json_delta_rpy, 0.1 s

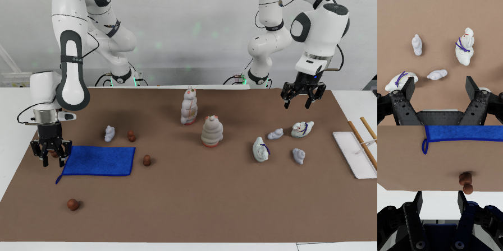R 662 -540 120, 66 -3 -75, 2 100 -2, 58. L 492 395 261, 25 0 -97, 0 -100 0, 79. Camera 1036 -40 875, -59 2 -80, 1 100 2

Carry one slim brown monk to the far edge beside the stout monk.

{"right": {"position": {"x": -11.8, "y": -9.0, "z": -0.6}}, "left": {"grip": 0.89}}
